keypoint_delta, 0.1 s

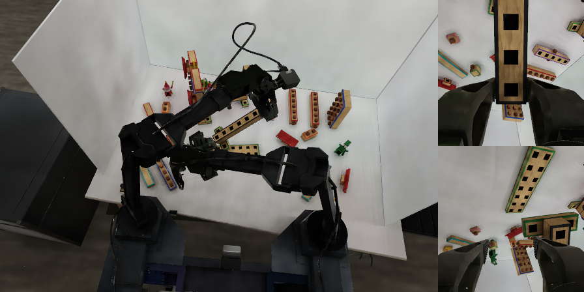R 4 782 412, 49 78 40, -33 -26 91, 55. L 155 686 535, 26 94 23, -35 -13 93, 31. Camera 996, 1 87 50, 100 -1 0

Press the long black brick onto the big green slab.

R514501495494507485496508495 L495510507506507465486498523
